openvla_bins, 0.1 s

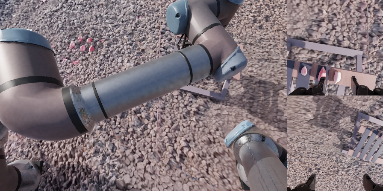R 519 -190 445, -5 -14 99, -100 4 -4, 87. L 203 -147 683, -2 35 94, -99 -11 2, 51. Camera 764, 1 -34 -94

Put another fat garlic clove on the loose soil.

128 128 128 128 128 128 255 125 126 129 128 128 128 149
